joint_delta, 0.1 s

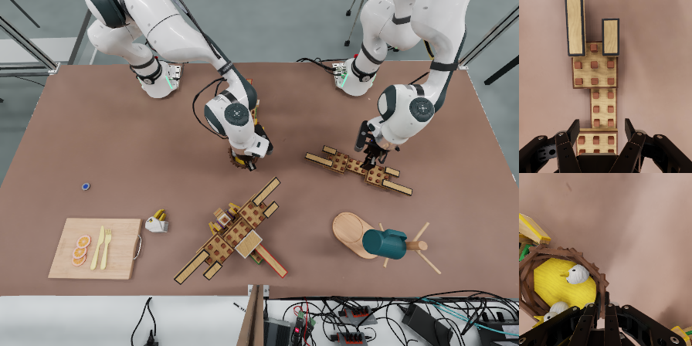R joints 50 35 -6 -96 5 133 -73, 481 -36 98, 1 2 -100, 90 44 2, 10. L joints -52 8 42 -144 -10 150 111, 461 468 92, 0 0 -100, -93 38 0, 73. Camera 827 28 939, -34 -2 -94, 0 100 -2

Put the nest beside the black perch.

R499504500502501500499490 L500500500500500500500501
